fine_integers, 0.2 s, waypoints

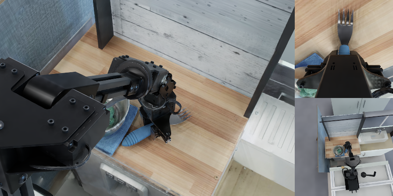R 284 -7 25, 1 -1 -100, -54 -84 0, 21. Camera 14 -139 606, 47 25 -85, 47 -88 0
28445,-703,2526,30118,-8817,201,2066

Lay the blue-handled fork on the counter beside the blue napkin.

28484,-608,1563,30119,-8867,141,0
